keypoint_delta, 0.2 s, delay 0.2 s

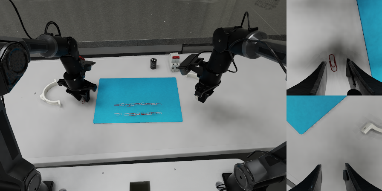R 200 497 417, 0 100 -3, 63 2 78, 26. L -231 573 475, 7 100 0, 96 -7 -26, 27. Camera 596, 0 76 64, 100 0 0

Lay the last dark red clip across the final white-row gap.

R500500500497500496502500503 L502500501492503509479498491
